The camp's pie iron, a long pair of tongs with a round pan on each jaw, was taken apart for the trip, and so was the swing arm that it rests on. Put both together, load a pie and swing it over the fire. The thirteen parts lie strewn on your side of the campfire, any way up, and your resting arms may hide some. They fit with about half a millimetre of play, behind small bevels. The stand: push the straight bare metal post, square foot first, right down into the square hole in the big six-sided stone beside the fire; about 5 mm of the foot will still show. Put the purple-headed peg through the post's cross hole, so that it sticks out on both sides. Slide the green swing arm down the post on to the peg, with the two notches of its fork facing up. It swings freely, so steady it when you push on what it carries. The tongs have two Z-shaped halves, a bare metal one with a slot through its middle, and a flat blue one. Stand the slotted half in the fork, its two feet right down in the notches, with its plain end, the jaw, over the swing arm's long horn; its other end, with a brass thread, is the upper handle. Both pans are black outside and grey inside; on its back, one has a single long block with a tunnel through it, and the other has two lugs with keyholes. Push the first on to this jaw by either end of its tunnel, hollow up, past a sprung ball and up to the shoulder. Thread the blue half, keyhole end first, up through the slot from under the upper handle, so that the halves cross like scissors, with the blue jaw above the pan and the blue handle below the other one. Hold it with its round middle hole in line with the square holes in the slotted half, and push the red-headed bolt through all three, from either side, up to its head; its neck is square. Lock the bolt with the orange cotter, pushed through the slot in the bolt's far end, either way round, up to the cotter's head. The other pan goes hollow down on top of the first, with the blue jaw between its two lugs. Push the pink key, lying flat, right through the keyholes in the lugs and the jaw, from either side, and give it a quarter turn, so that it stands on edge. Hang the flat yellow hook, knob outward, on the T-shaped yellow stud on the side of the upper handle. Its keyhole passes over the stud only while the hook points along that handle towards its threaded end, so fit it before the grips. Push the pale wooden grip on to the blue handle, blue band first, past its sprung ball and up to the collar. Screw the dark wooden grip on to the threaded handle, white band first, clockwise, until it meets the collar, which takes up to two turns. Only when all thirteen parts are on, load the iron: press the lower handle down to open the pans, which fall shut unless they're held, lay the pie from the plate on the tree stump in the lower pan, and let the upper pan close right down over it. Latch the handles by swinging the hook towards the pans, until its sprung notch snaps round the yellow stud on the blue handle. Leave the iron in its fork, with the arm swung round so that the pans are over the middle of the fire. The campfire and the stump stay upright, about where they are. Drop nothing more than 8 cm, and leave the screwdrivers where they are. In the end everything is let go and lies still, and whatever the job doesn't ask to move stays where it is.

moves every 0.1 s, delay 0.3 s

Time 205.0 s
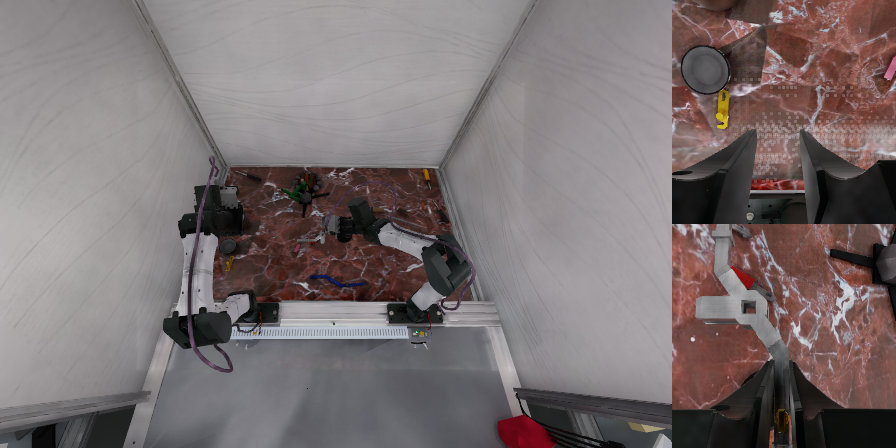C559 R500713377423557528499455589010 L421686361500582557600500501028

R470442541535514501491
R471439540535514501491
R471436538536514502491
R472434538536514502491
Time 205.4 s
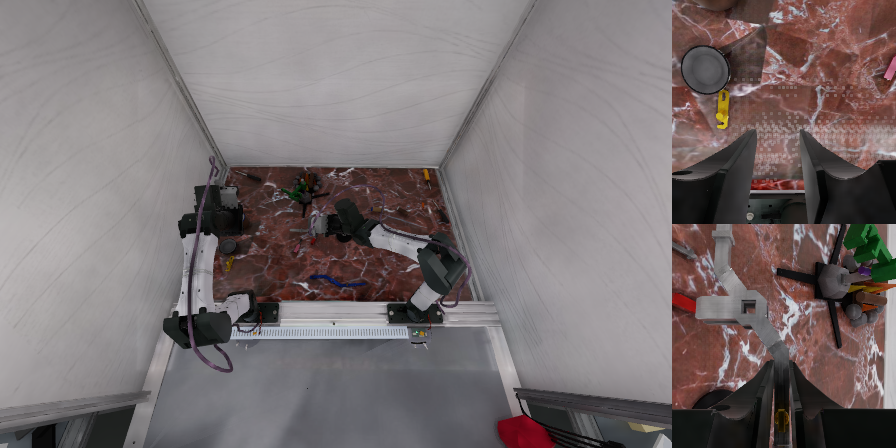C559 R492706383428553546500435576010 L421686361500582557600500501028

R473433536536514503491
R474432535536514503491
R475431533536514503491
R476430531536514504491
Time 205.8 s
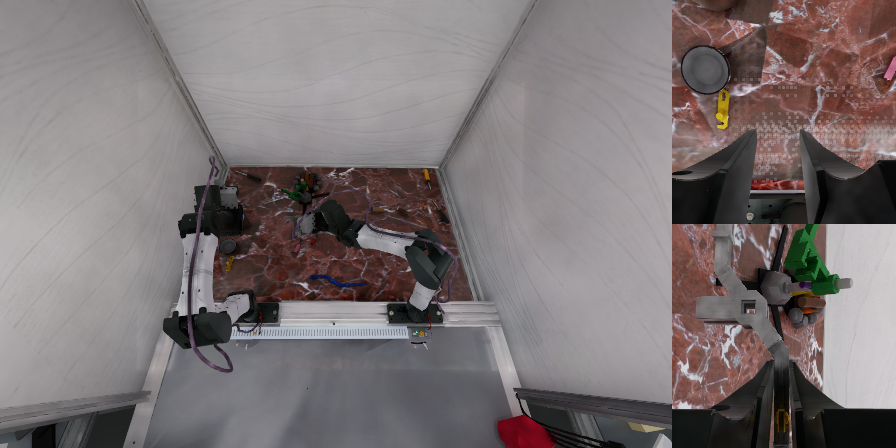C559 R484700391435543563500418557010 L421686361500582557600500501028

R477429529536514504491
R478431527536514504491
R479434525536514504491
R484450520531513507491
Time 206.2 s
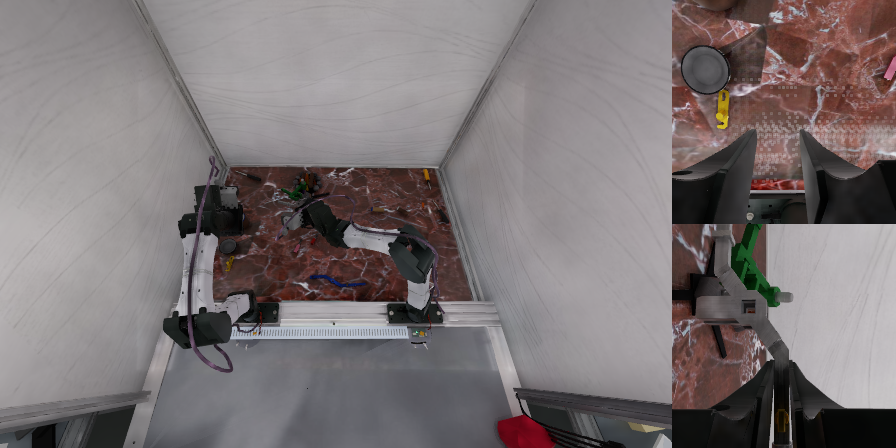C559 R476693399442529576497406534010 L421686361500582557600500501028

R489464515526511509491
R496468508519509510491
R500470504514507511491
R502467500511505511491
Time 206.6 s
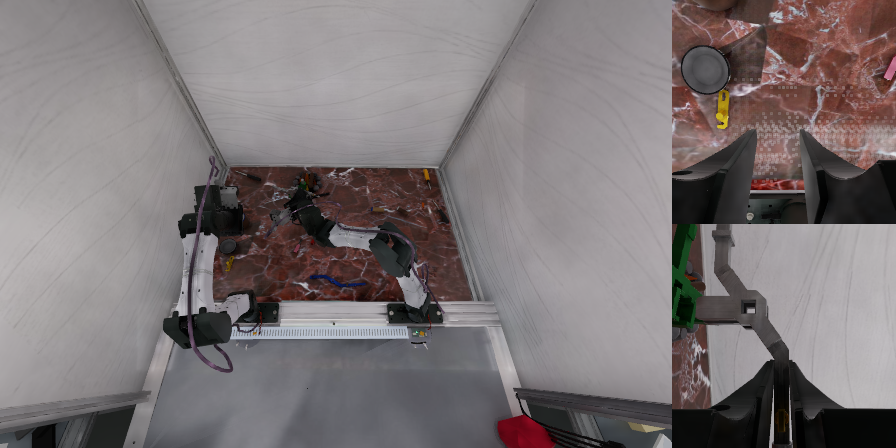C559 R468688406449511585493401509010 L421686361500582557600500501028

R502465498510504512491
R502472498508504511491
R502479498507503509491
R502484497506503508491
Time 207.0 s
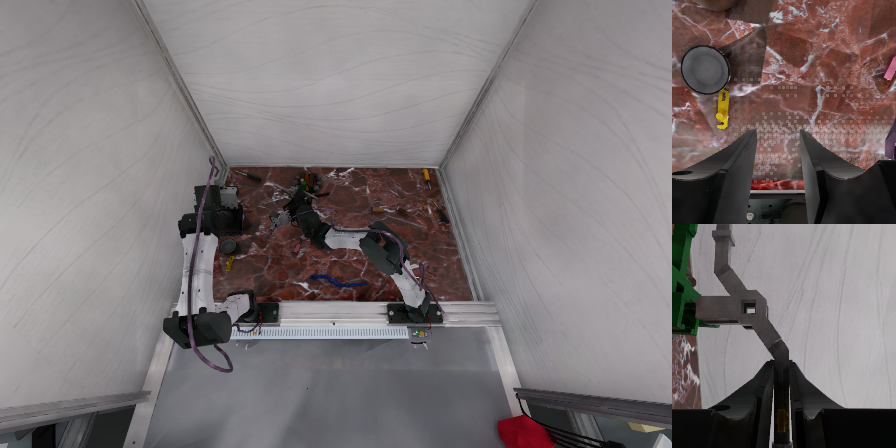C559 R468691408452506588492400502010 L421686361500582557600500501028

R502488497505503507491
R502491497504503506491
R502489497504503507491
R502486497505503507491
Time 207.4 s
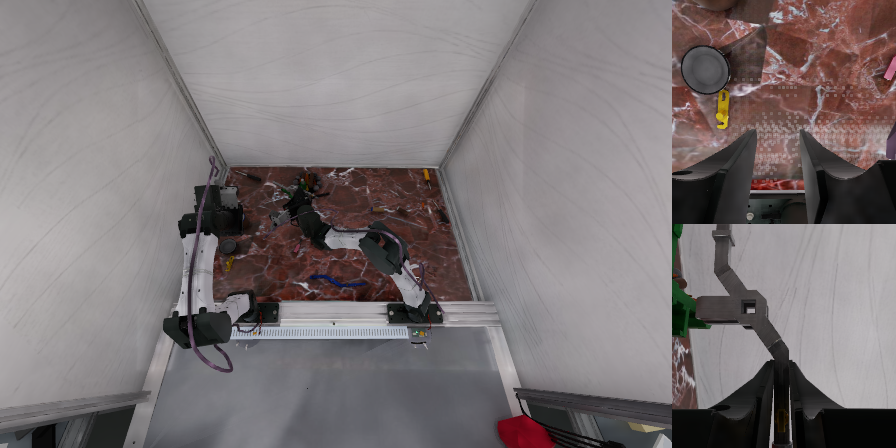C559 R468690408452503588494400500010 L421686361500582557600500501028

R502483497505503508491
R502481497505503508491
R501480497505503508491
R501480497505503508491
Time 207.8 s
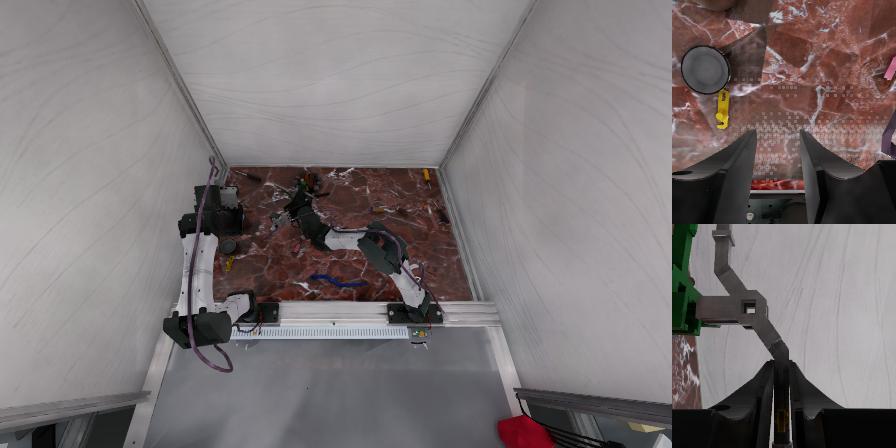C559 R468692408452504588493400501010 L421686361500582557600500501028

R501481498505502507491
R501484498504502506491
R501488500503501504491
R500492501
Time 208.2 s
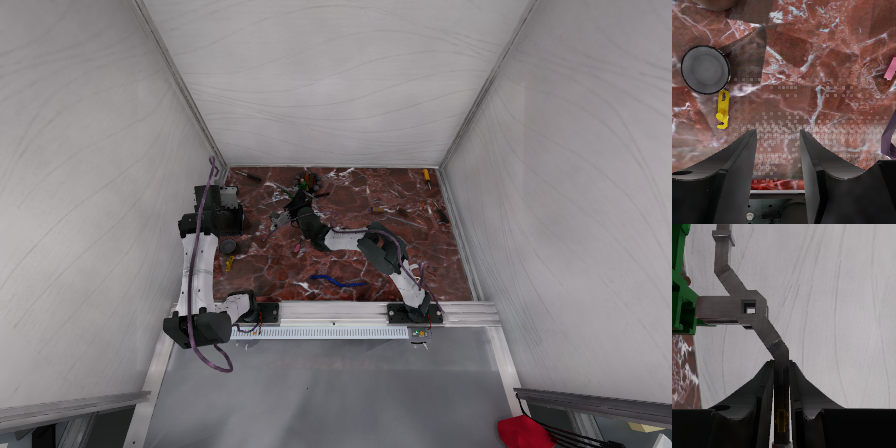C559 R468691408454502589495400499010 L421686361500582557600500501028

R499495501
R499497500
R499498501
R499498501
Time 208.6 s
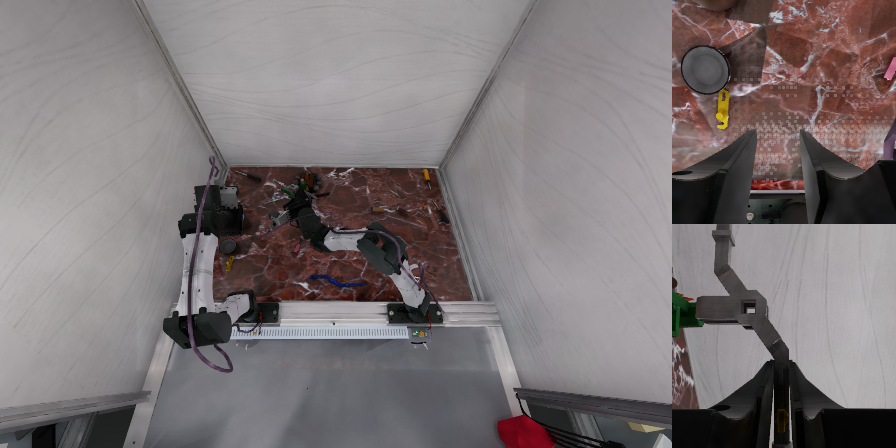C559 R469688407455497589499400497010 L421686361500582557600500501028

R499498500
R499498500
R499498500
R499498500
R499498500
R499498500
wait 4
R502503505500499500491
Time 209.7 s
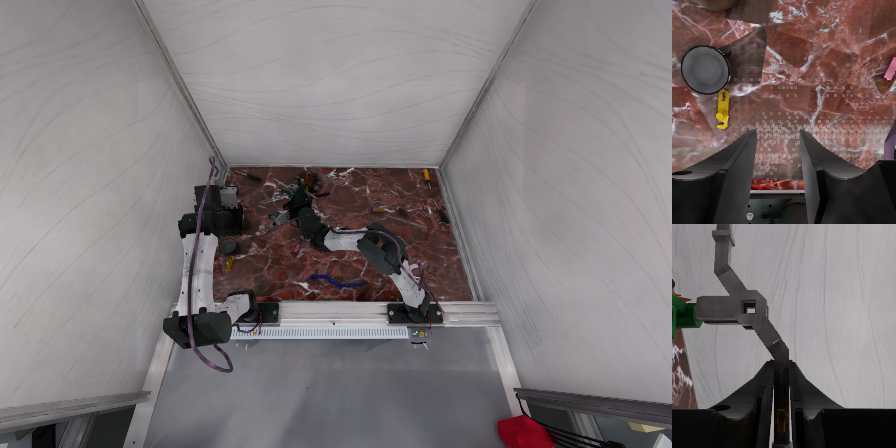C559 R468688407455497589500400496010 L421686361500582557600500501028

R504505508500498500491
R504506509
R505509508500497499491
R508511509
R509513509
R509516507
R508519504499500498491
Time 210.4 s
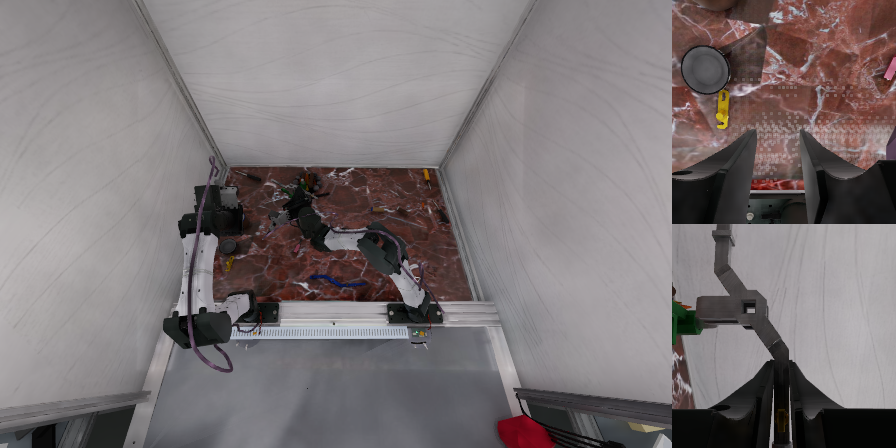C559 R467687408452497588500400496010 L421686361500582557600500501028

R508522503
R508523503498500497491
R508521503
R508518504
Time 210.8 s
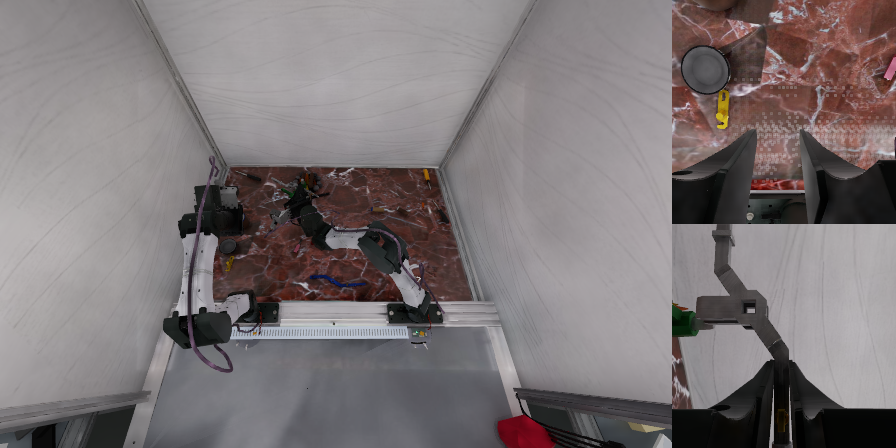C559 R468687409451496587500400496010 L421686361500582557600500501028

R508517504
R508517504
R508517504
R507516504
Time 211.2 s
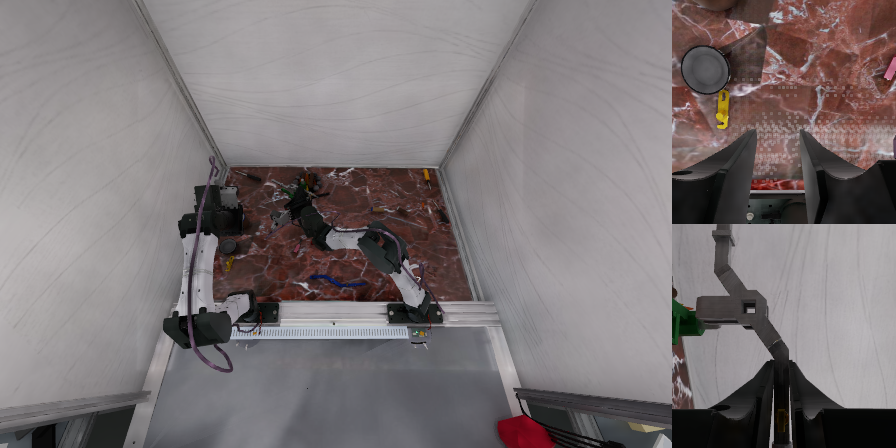C559 R468689409450497587500400496010 L421686361500582557600500501028

R504511503
R501503500
R499497499
R499495498
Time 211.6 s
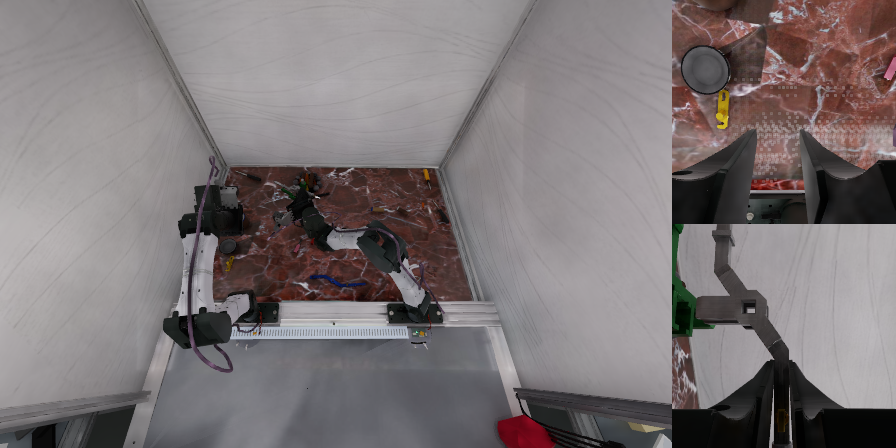C559 R470693410451499587497400497010 L421686361500582557600500501028

R499496498
R499497499
R500498499
R500498500
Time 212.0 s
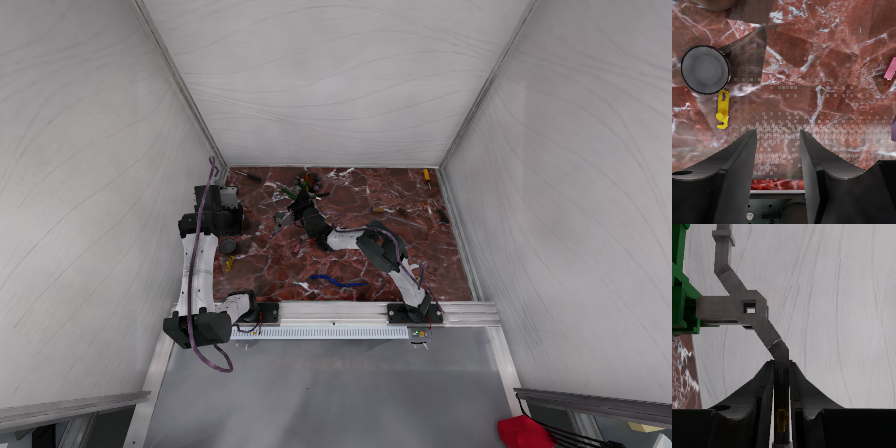C559 R470694410451499587497400497010 L421686361500582557600500501028

R500498499
R500498500
R500498500
R501498500
R500498500
R500498500
hold
R500498500
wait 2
R501501499501500500491
R502504499503500499491
R502505499503500499491
R501507499
R500510499
R499512500
R498511501501500500491
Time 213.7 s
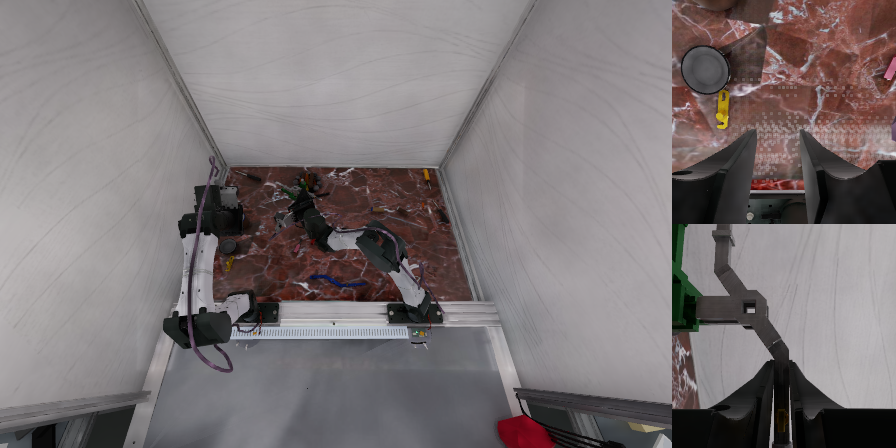C559 R471693410451498587497400496010 L421686361500582557600500501028

R496509503500500501491
R495507504500500502491
R494504504500500504491
R495505505499500504491
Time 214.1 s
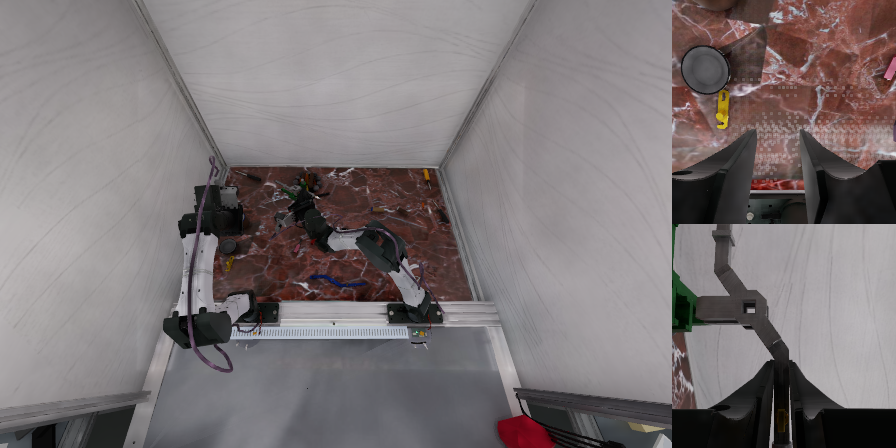C559 R471693410451495587499400494010 L421686361500582557600500501028

R495506505499500505491
R496506505499500504491
R495507504499500504491
R496509503499500502491
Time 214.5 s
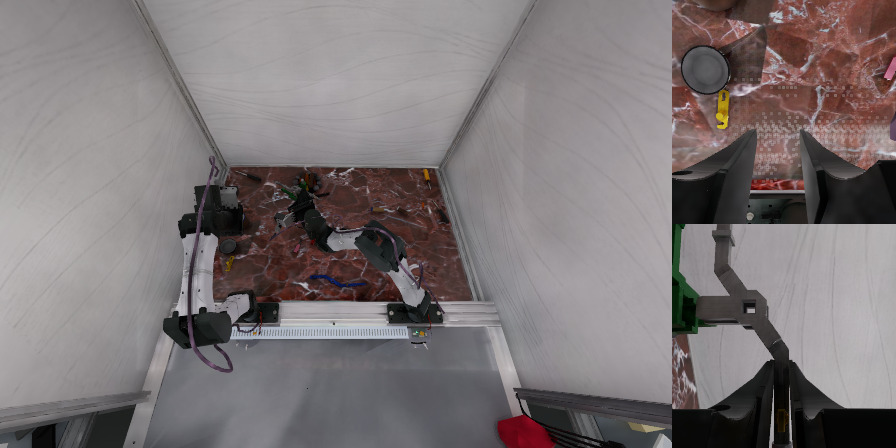C559 R471694410451496587499400495010 L421686361500582557600500501028

R497510502499500501491
R498511502500500499491
R499514501
R500517500499500497491
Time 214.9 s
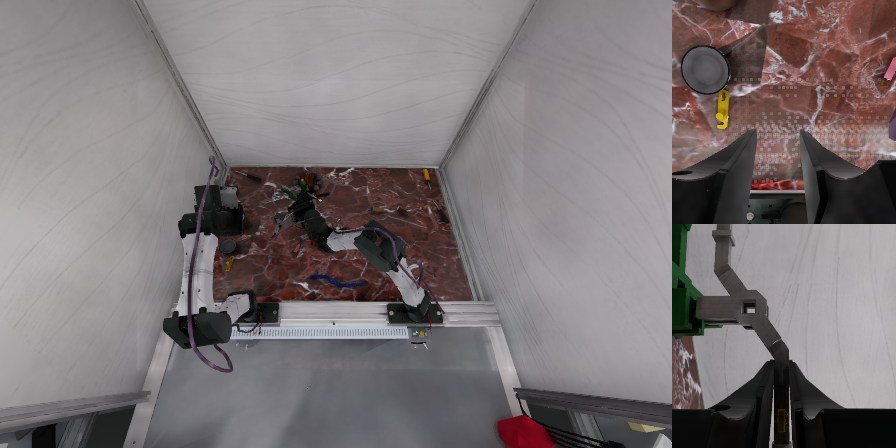C559 R470695410451496587500400496010 L421686361500582557600500501028

R500517500499500497491
R500517501499500497491
R499516501499500497491
R499515501
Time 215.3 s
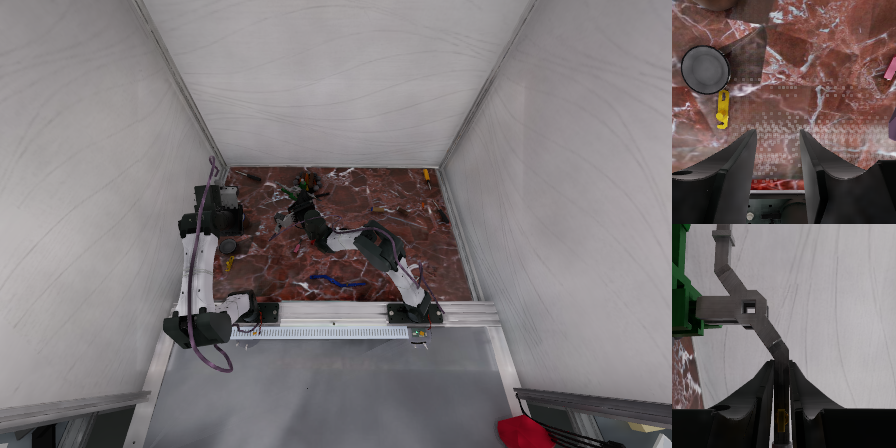C559 R471695410451496587500400495010 L421686361500582557600500501028

R499515501
R499515501
R499514501
R500512501
R500511501498500497491
R500511500498500497491
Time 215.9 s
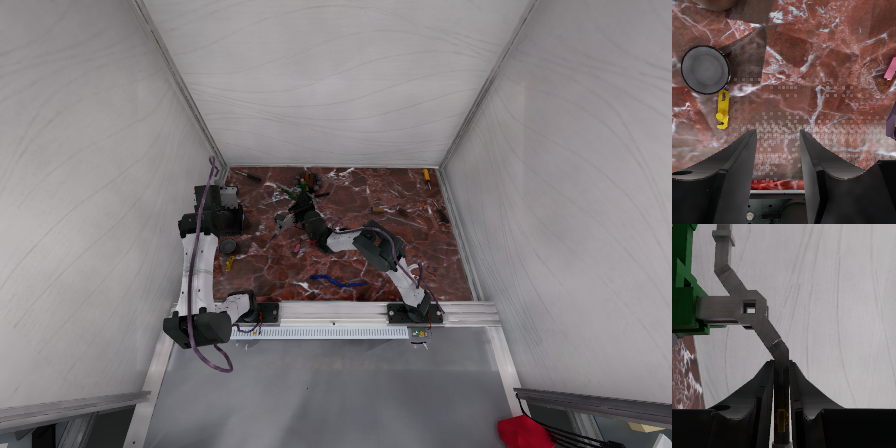C559 R470696410451495587500400495010 L421686361500582557600500501028

R500510500498500497491
R499508499498500498491
hold
hold
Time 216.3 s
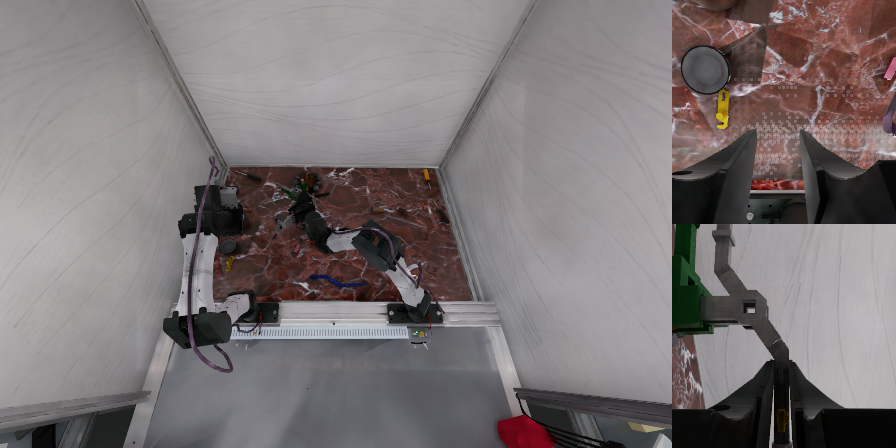C559 R471698410452496587499400495010 L421686361500582557600500501028

hold
R500493502501501502516
R501487505502503503516
R501487505502503503515
R500485504503502504500
R500488502502502504500
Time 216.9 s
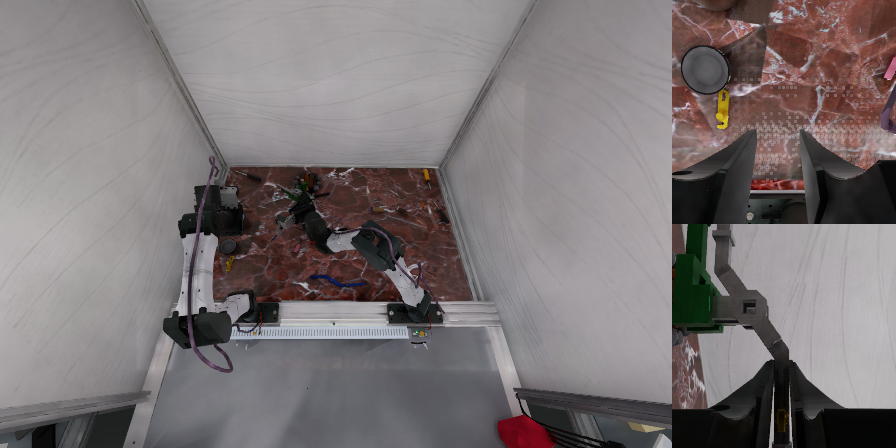C559 R471699410452497587498400495017 L421686361500582557600500501028

R499491501502501503500
R499494501501500502500
R500497500
R500498500501500501500
R499497500
R500497500
R500497500
R500497500
R500497500
R500497500
R500497500
R500497500
R500497500
R500497500
R500498500
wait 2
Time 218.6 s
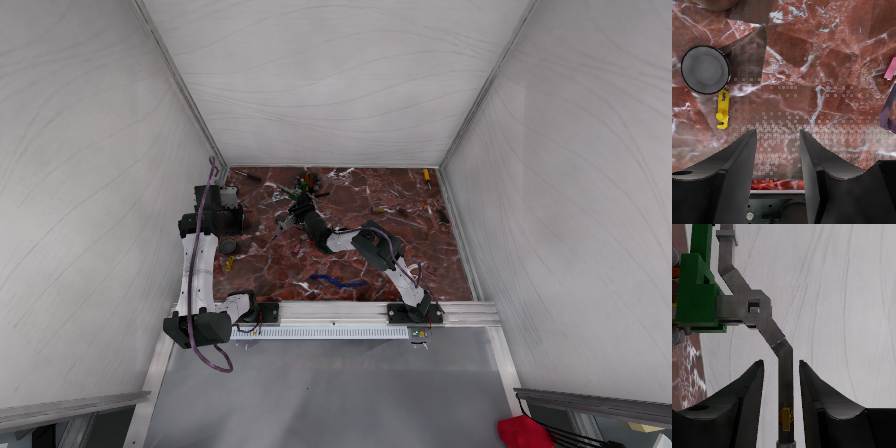C559 R471699411452498588497400496025 L421686361500582557600500501028

hold
hold
R505496489500500501500 L491510507496495498540
R510492478501501502500 L482519513493490497540
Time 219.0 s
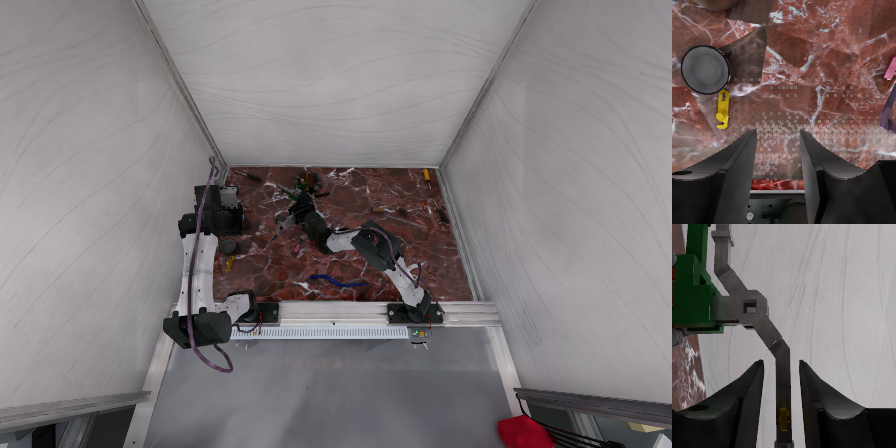C559 R471699411452497588498400495025 L421686361500582557600500501028

R511491479 L482519513493490497540
R511483475501501503500 L477524513492488497523
R510481472501501503500 L476525510491489497518
R511480474501501504500 L477525508491489497507
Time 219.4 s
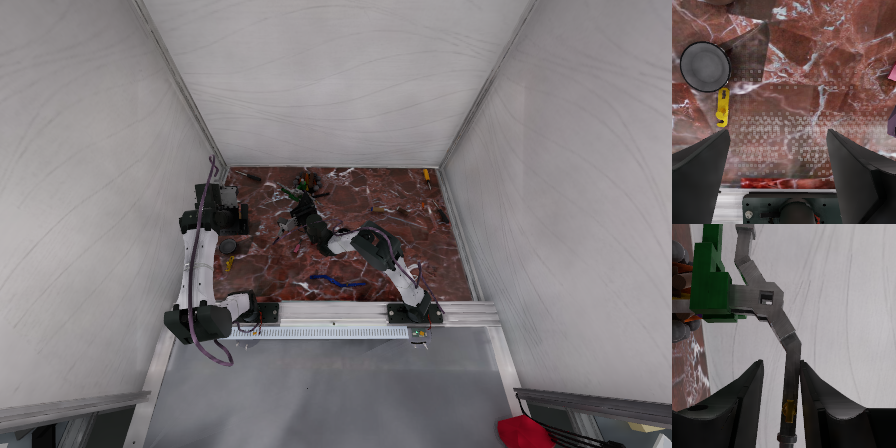C559 R473702408452497588497400495026 L418691363498586551600498507071

R514479473500501506500 L473526511490488497500
R517476472500502508500 L470523515491487497500
R517475476500502509500 L473515514494489498500
R520472476499504511500 L471518513492488498500
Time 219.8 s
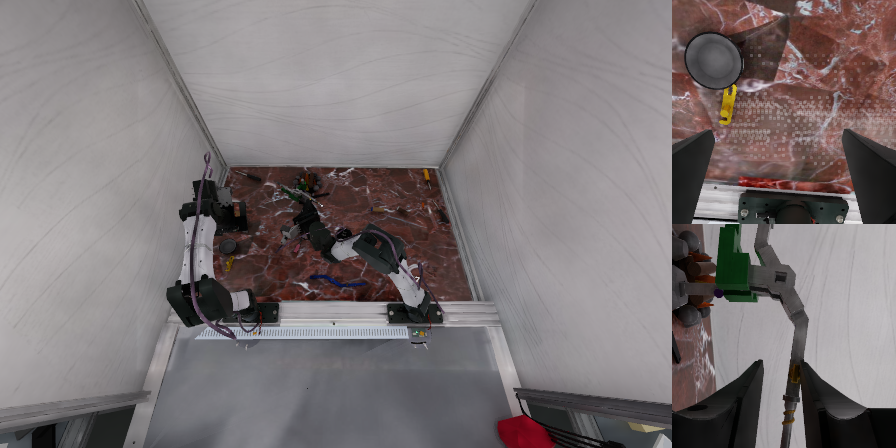C559 R476704402451499587495400497026 L412698366496590543599496516088

R524472476498505513500 L472522510491488498500
R526475477497506513500 L475522508491489498500
R532476479494509515500 L478523504490490498500
R538479481491512516500 L482519500490491498500
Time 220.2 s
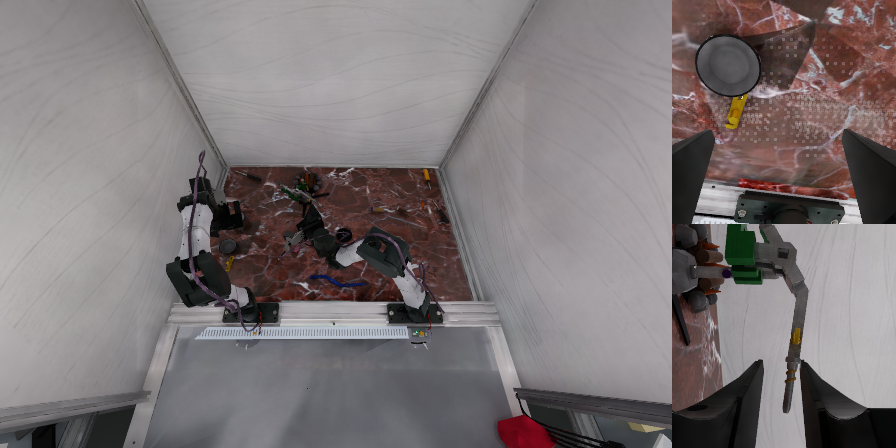C559 R480704395452501588496400499026 L405705370496594533596495527088

R534483486491511514500 L486510500493493499500
R538485487489512515500 L486512498492492498500
R540488487487513517500 L486515495489492497500
R548493487485515517500 L482521496487490496500
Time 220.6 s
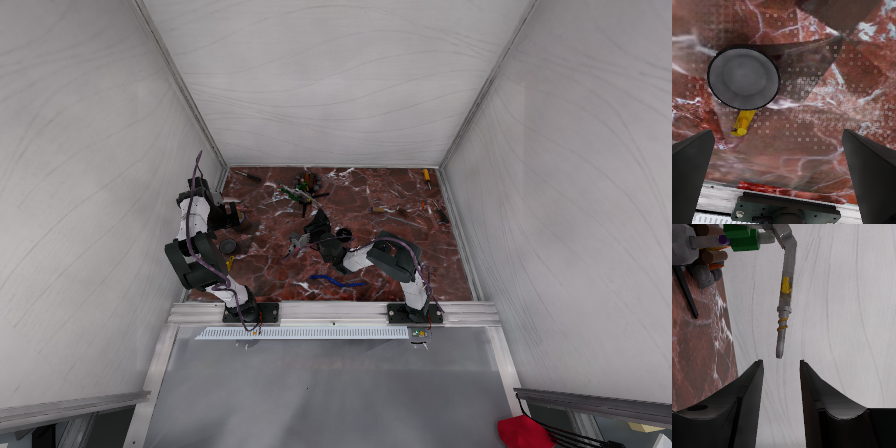C559 R489701389458502591505400504026 L399713372496597523594496535088

R552491489485517518500 L479526495485490496500
R542493492488514515500 L483520493487491497500
R543497491486515514500 L490517489488494497500
R546501489485515514500 L496514486488496497500
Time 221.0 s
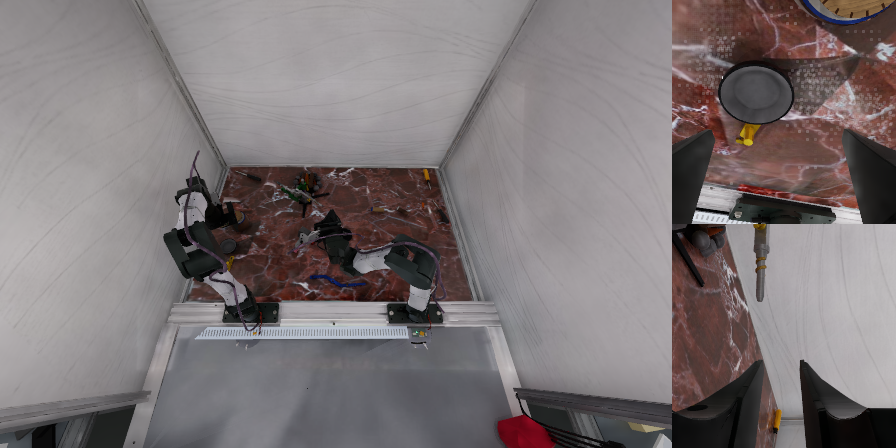C559 R500697386468506594521403513026 L394718374497599515591497541088

R554502488483517514500 L499509486490497498500
R558499486483518516500 L499506487492498498500
R553494487483517518500 L499501488494498499500
R547492487483515519500 L499498490496498499500
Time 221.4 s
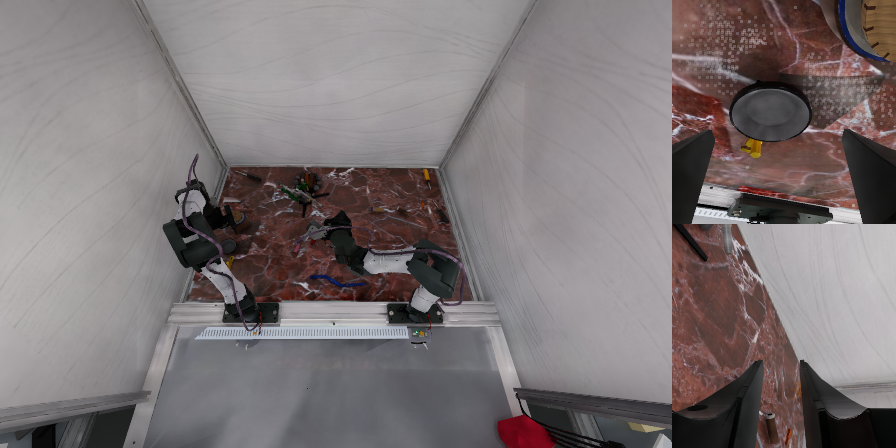C559 R510694383476513596537409521026 L391725374499600506589498546088

R548494487482515518500 L499498490496498499500
R549493486482515518500 L499498490496498499500
R551495484482515518500 L500498491496498499500
R552498481481514517500 L500498494497499499500
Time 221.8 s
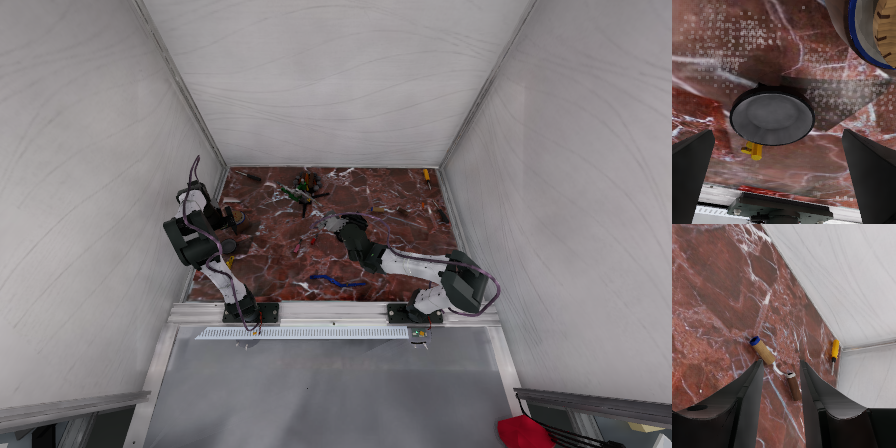C559 R524691381487523596556421526026 L391726374499600504589499546088

R537501484485510512500 L501499497
R537501483485510512500
R538501482484511513500
R532499484487509510500
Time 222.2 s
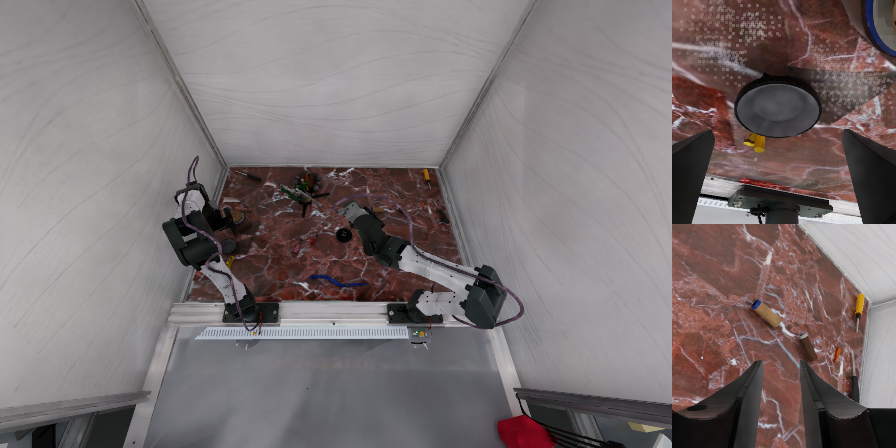C559 R538688378495534594573437527026 L391725372500600501588500548088

R537494483488511512500
R537494480487510514500
R530496483488508511500
R536494482487510512500
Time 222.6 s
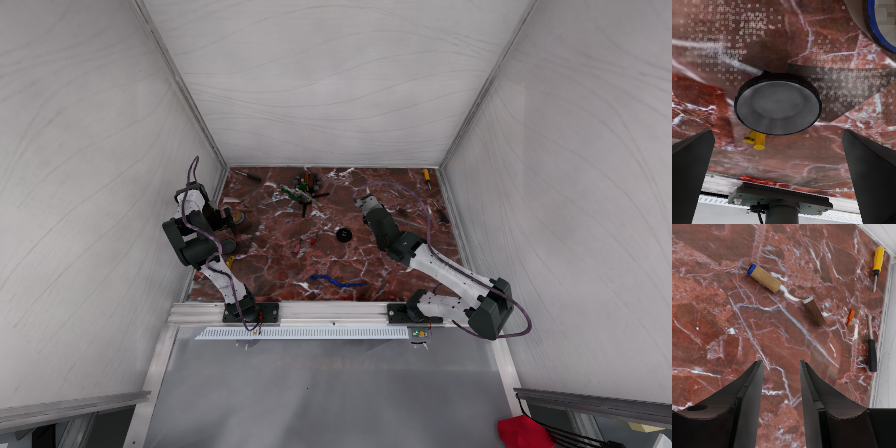C559 R548688376500545589582448526026 L391725371500600500588500548088

R535495480486509513500
R527497482488507511500
R532495480488509512500
R531495477486508514500
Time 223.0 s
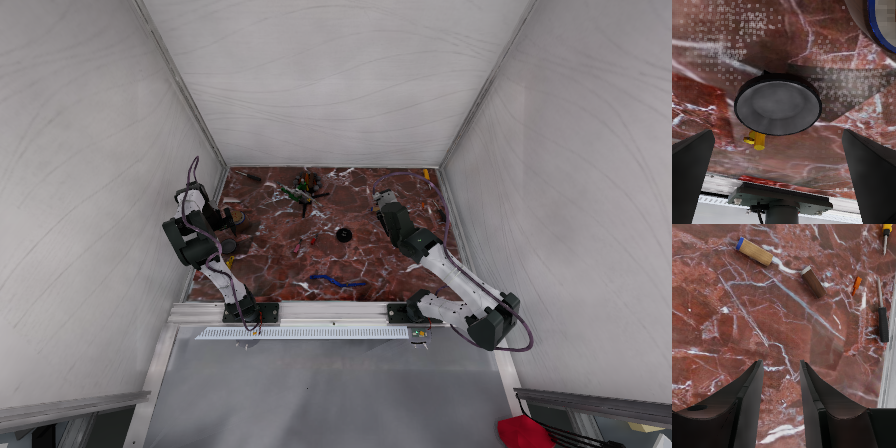C559 R558687373503554584589461522026 L391725371500600500588500548088

R538497477483509515500
R540497477482510514500
R524500478485504511500
R514502479486501510500
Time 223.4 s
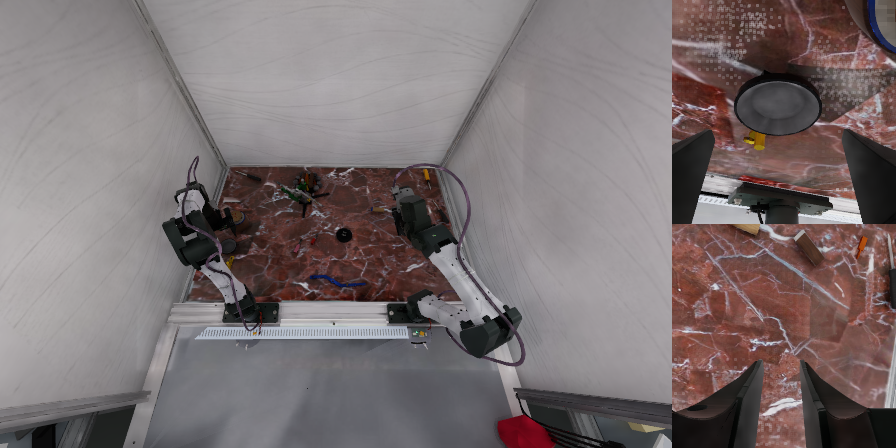C559 R570687371506564577595473515026 L391725371500600500588500548088

R511503480487500509500
R512499482489501508500
R512496484491502507500
R505496486493499506500
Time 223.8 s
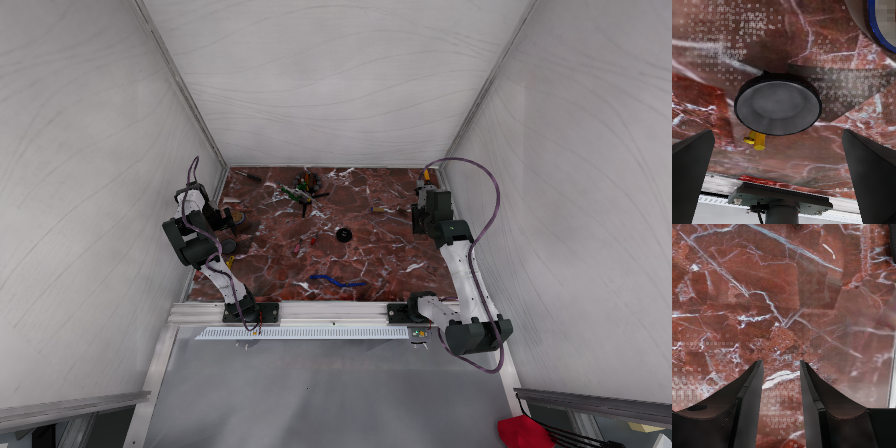C559 R580686368505573568599486507026 L391725371500600500588500548088

R504498487494499505500
R504500487494500504500
R505500487495501504500
R505499488495501504500
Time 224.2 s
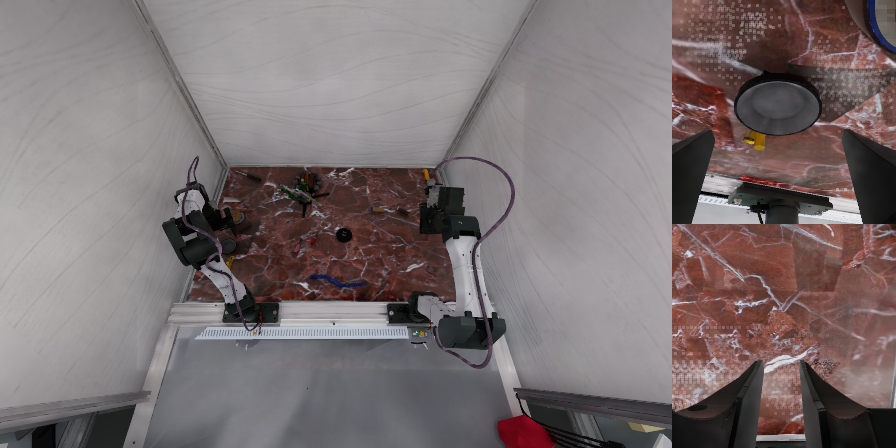C559 R585686366503578563600493503026 L391725371500600500588500548088

R506498489495501504500
R503498490496501504500
R501497491497500503500
R498497491497499502500
